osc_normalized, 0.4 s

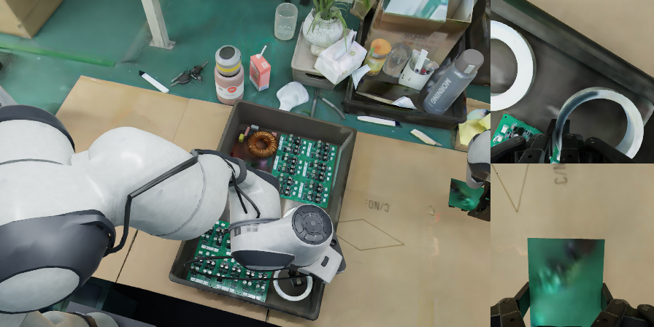R 535 -507 143, 0 0 -100, 100 -8 0, 75. L 292 -102 49, 1 0 -100, -89 -45 -1, 10. Camera 76 -46 974, 45 11 -89, 25 -97 0

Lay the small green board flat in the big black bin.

[-0.001, -0.002, 0.000, 0.000, 0.000, 0.000, 0.19, 0.002, -0.002, -0.069, 0.000, 0.000, 0.000, 1.00]
